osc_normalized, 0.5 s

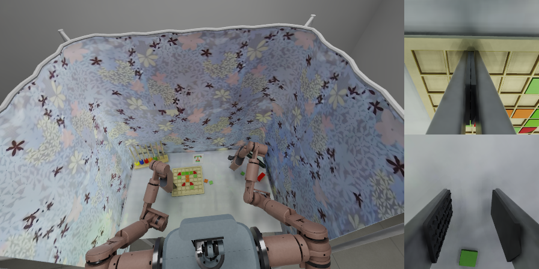R 581 -234 61, 20 19 -96, 86 -51 8, 35. L 475 190 21, 1 -21 -98, 100 0 1, 0. Camera -78 10 1220, 64 -4 -77, -9 -100 -3

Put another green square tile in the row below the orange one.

[-0.187, -0.349, -0.134, -0.022, 0.149, -0.171, 0.15, 0.000, 0.000, 0.000, 0.000, 0.000, 0.000, 1.00]
